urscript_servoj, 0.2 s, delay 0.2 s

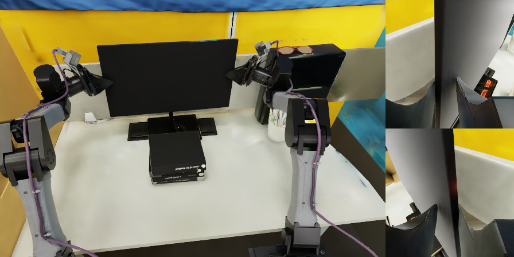R joints -8 129 100 48 -61 28, 588 -233 283, 57 81 16, 82 -54 -19, 26. L joints 7 125 99 37 62 -18, 582 228 286, 57 -82 9, -82 -56 14, 25. Camera -222 6 772, 72 -8 -69, -12 -99 0
servoj([-0.1434, 2.2487, 1.7416, 0.8409, -1.0693, 0.4947]) # right
rq_move(180) # right
servoj([0.1217, 2.1799, 1.7306, 0.6459, 1.0772, -0.3115]) # left
rq_move(181) # left

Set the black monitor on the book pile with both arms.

servoj([-0.1435, 2.2077, 1.8174, 0.6988, -1.0646, 0.4848]) # right
rq_move(255) # right
servoj([0.1209, 2.1459, 1.8228, 0.4944, 1.0778, -0.3097]) # left
rq_move(255) # left
